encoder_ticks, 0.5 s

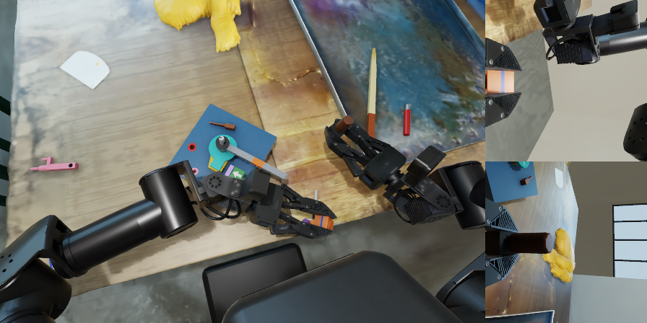R joints 49 -122 22 -130 -40 -62 -58, 376 -234 147, 90 40 -18, 40 -91 2, 26. L joints -55 41 -82 -122 51 10 -41, 176 -146 143, -49 -85 -18, -87 48 7, 26. Camera 170 38 709, 31 -8 -95, -25 -97 0
2610,658,2299,568,1592,1345,1384,26,1426,2517,1116,664,2628,2156,1577,26

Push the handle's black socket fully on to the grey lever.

2610,658,2299,568,1592,1345,1384,0,1121,2332,990,823,2484,2324,1408,0
